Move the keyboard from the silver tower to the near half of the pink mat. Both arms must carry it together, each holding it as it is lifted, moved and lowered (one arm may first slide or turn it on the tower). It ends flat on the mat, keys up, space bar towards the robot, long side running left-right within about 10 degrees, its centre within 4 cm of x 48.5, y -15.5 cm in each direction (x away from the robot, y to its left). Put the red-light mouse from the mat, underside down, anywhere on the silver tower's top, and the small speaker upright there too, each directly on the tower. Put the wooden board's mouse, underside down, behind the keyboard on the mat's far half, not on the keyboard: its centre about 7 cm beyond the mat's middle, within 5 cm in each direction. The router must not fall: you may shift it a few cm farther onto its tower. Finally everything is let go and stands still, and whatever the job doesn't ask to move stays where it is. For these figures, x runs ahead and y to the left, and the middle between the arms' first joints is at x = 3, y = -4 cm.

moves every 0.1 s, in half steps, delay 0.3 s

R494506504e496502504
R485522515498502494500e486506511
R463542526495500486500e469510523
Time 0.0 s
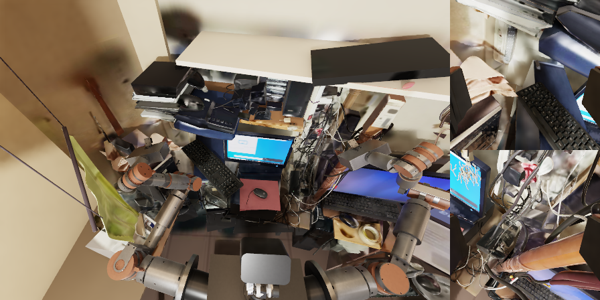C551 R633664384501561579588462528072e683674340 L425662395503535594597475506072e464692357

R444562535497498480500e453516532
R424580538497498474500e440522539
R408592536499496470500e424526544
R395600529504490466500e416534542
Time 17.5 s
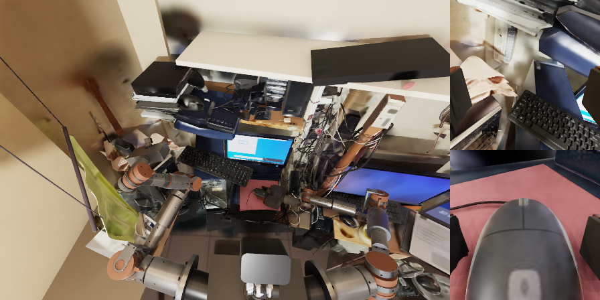C551 R557791396424543549554500584072e680730336 L425662395503535594597475506072e464692357

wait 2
R500500500500500500495
R500500502500502500495
R500500502500500500493
R500502498500500500493
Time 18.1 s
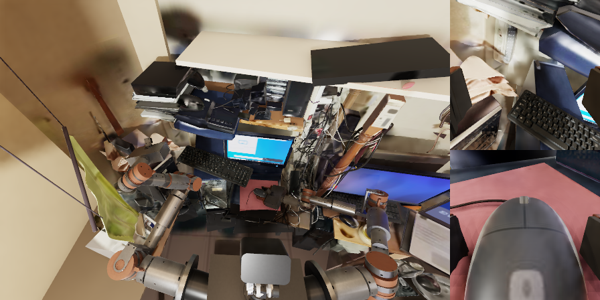C551 R557791396424543549554500584070e680730336 L425662395503535594597475506072e464692357

R500500500500502500493
R500500500500500500493
R500500500500500500493
R500500500500500500493
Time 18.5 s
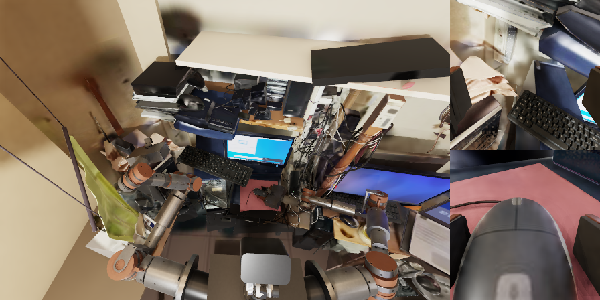C551 R557791396424543549555500584060e680731336 L425662395503535594597475506072e464692357

R500500500500500500493
R500500500500500500495
R500500500500500500495
R502454504500502498507
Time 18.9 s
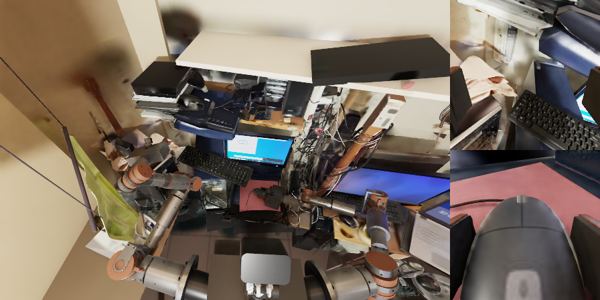C551 R557791396424543549554500584056e680731336 L425662395503535594597475506072e464692357

R504408506
R507388512500504502500
R509390516500506500500
R509392516502506500500
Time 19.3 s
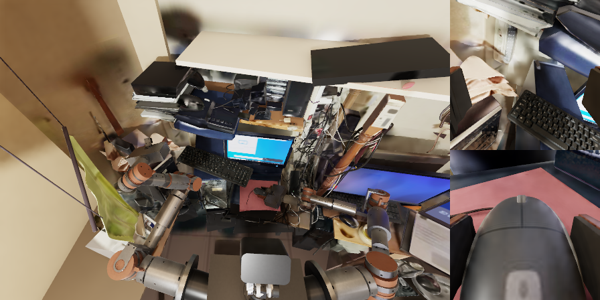C551 R556785396425544549555500584056e681728337 L425662395503535594597475506072e464692357

R507390516502506502500
R505392518502506500500
R503392522502506500500
R494394532502506502500
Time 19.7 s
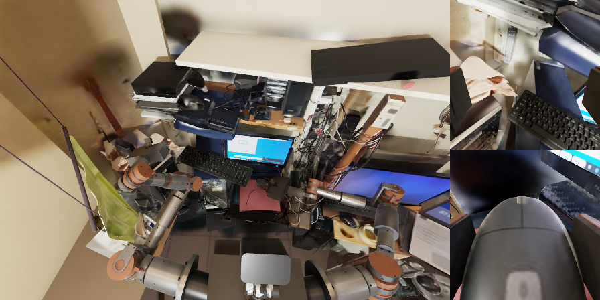C551 R559760399427544553559501581056e685713339 L425662395503535594597475506072e464692357

R486398543
R480404551502504500500
R477406555502506500500
R474406553500506500500
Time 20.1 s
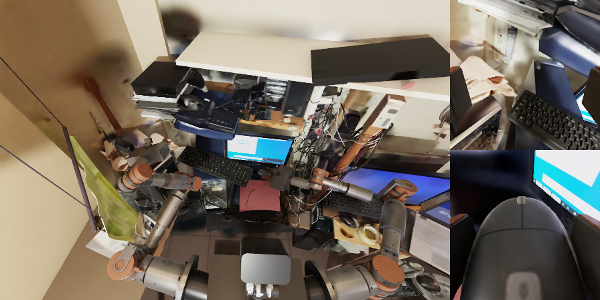C551 R559741404430544556562500578056e684703341 L425662395503535594597475506072e464692357

R474406553500506500500
R472408553502504502500
R472408553502504502500
R483448529
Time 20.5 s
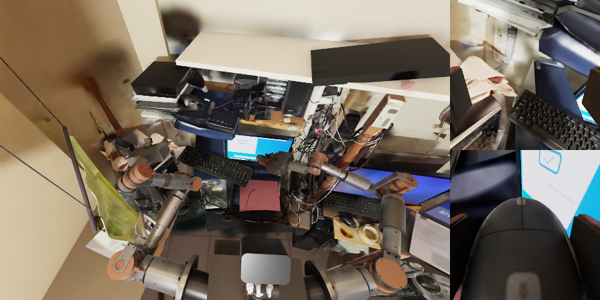C551 R554721416433545559566500575056e677693347 L425662395503535594597475506072e464692357

R494486506
R500500500
hold
hold
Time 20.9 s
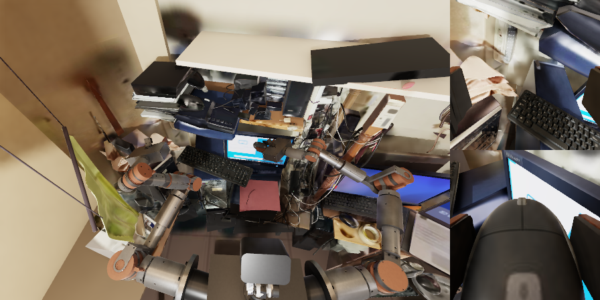C551 R550706425434543561568500574056e669687350 L425662395503535594597475506072e464692357

R494502502e494500502
R480506509498498500500e480500509
R461514514494496500500e463500516
R441518521494494500500e443500523
R425522528494494500500e425500526
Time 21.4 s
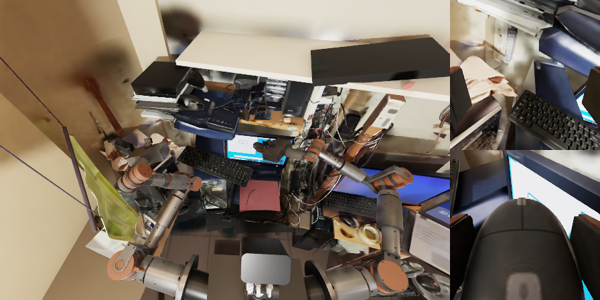C551 R549707425434544561567500574056e667687351 L425662395503535594597475506072e464692357

R411526530492494500500e411502526
R401528529494492500500e399502523
R395530529496494500500e391502517
R393530527496494500500e384504511
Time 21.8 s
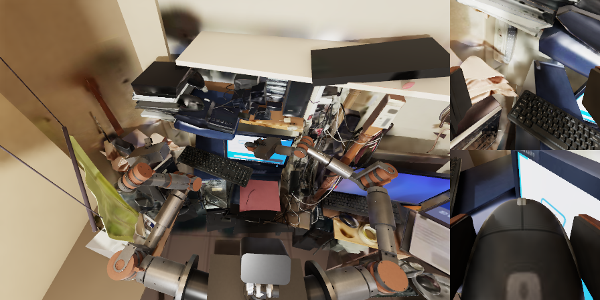C551 R533712432431547555564504577056e652687356 L425662395503535594597475506072e464692357

R393526523e382504504
R399524519500498500500e386504495
R405518515504498500500e389504489
R412512512506498500500e397504483
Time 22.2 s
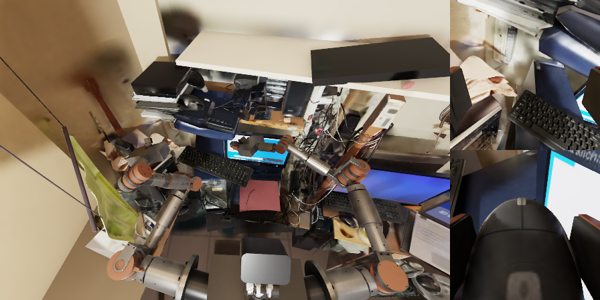C551 R514717438429548552561506579056e631688358 L425662395503535594597475506072e464692357

R424508508506500500500e407502478
R434504503506500500500e419502478
R448500500506500500500e435502479
R462498498e455502482
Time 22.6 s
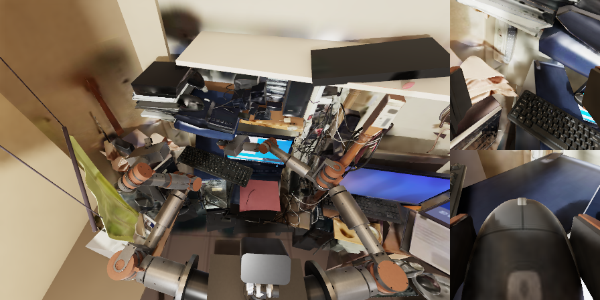C551 R493721442429546553561503579056e607689355 L425662395503535594597475506072e464692357

R480500499502500500500e473502489
R492500498e492500496
hold
hold
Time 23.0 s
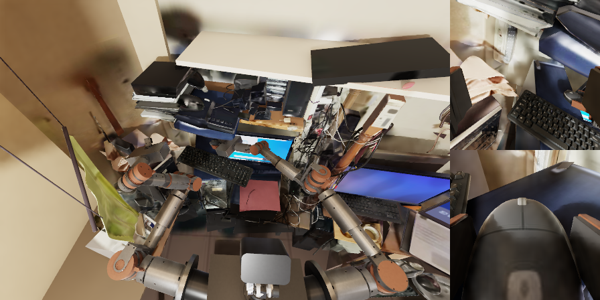C551 R485721442429544555561500579056e596689352 L425662395503535594597475506072e464692357

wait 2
R500506500
R500512500
R500512502
R500512502
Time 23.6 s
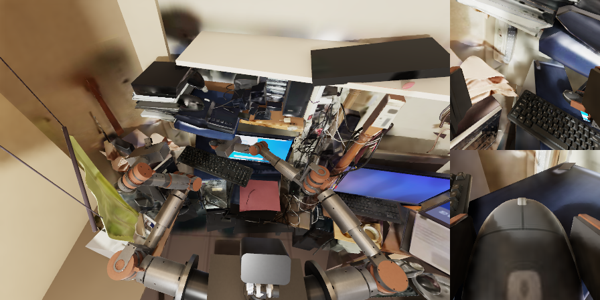C551 R485721442429544555561500579056e595689352 L425662395503535594597475506072e464692357

R500510500
R500510500
R500508500
R502506500
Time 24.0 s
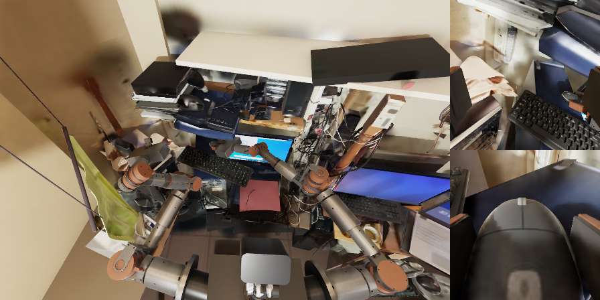C551 R485723443429544555561500579056e595691352 L425662395503535594597475506072e464692357

R500506500
R500508500
R500506500
R500504500
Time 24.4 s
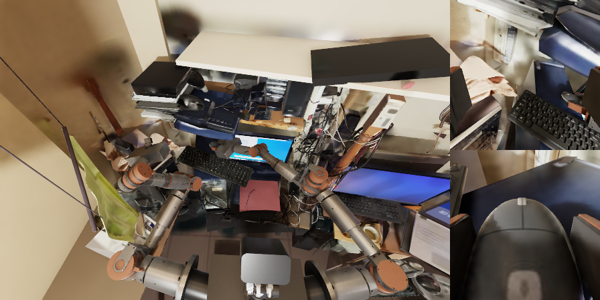C551 R485725443429544555561500579056e595692352 L425662395503535594597475506072e464692357

R500506500
R500506500
R500504500
R502504500
